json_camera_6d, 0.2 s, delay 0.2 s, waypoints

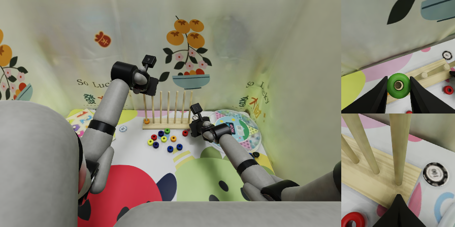R 108 58 847, -36 -3 93, 88 -34 33, 0. L -79 -107 714, 24 2 97, 94 26 -24, 27. Base. Camera 667, 1 -70 -71
{"right": {"position": [0.108, 0.058, 0.847], "rotation": [-0.303, -0.941, -0.151, 0.882, -0.337, 0.330], "gripper": 0.000}, "left": {"position": [-0.079, -0.107, 0.714], "rotation": [0.257, -0.965, -0.043, 0.935, 0.260, -0.240], "gripper": 0.027}, "base": [0.000, 0.000, 0.000]}

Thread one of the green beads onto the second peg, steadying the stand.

{"right": {"position": [0.108, 0.058, 0.847], "rotation": [-0.303, -0.941, -0.152, 0.882, -0.337, 0.330], "gripper": 0.000}, "left": {"position": [-0.082, -0.103, 0.720], "rotation": [0.264, -0.964, -0.034, 0.935, 0.265, -0.234], "gripper": 0.022}, "base": [-0.001, 0.000, -0.001]}
